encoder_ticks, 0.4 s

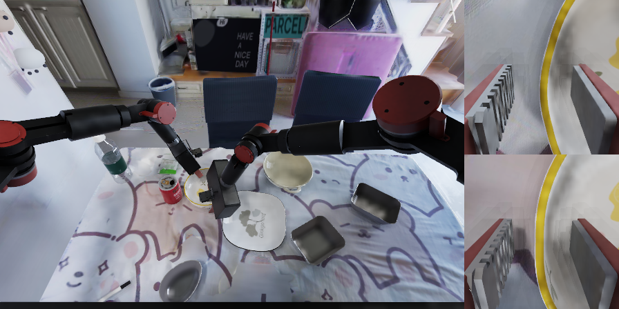R joints -5 117 -45 -42 129 41 -49, 452 65 36, 8 33 -94, 95 25 16, 30. L joints 2 87 25 -48 -123 57 24, 582 123 41, 1 -34 -94, -85 -49 16, 31. Torso joints 522. Base. Head 0 49. Camera 108 0 670, 66 0 -75, 0 -100 0
1996,3375,1538,1565,3518,2510,1489,30,2065,3040,2337,1505,646,2700,2317,31,522,0,0,2048,2048,2601

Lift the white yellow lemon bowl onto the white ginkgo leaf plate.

1996,3375,1539,1565,3518,2510,1489,16,2065,3040,2337,1505,646,2700,2317,17,522,0,0,2048,2048,2601
